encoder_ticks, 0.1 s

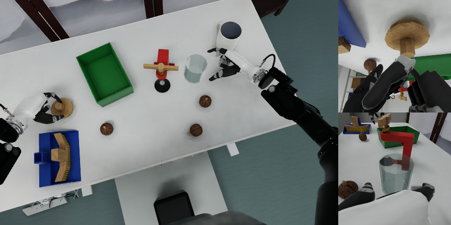R joints 36 -31 33 47 -64 3 21, 521 -255 70, 17 90 -40, 98 -18 3, 90, tips -18 115 191, -9 204 182, -25 143 149, -46 147 143, -68 151 138. L joints -71 42 18 -60 58 3 -8, 503 282 66, -4 -67 -74, 100 -6 0, 45, tips 44 111 189, 43 191 193, 49 130 148, 69 135 140, 89 138 129. Camera 191 -17 810, 26 -7 -96, -26 -96 0
2459,1700,2425,2578,1321,2084,2287,90,-18,115,191,-9,204,182,-25,143,149,-46,147,143,-68,151,138,1244,2528,2251,1364,2705,2083,1957,45,44,111,189,43,191,193,49,130,148,69,135,140,89,138,129

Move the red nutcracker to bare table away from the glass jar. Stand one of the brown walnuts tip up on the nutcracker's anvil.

2530,1643,2391,2665,1234,2079,2255,84,-18,116,191,-10,203,182,-25,143,149,-46,147,143,-68,151,138,1249,2552,2259,1240,2730,2129,1958,58,43,109,189,43,193,192,49,130,148,69,135,140,89,138,129
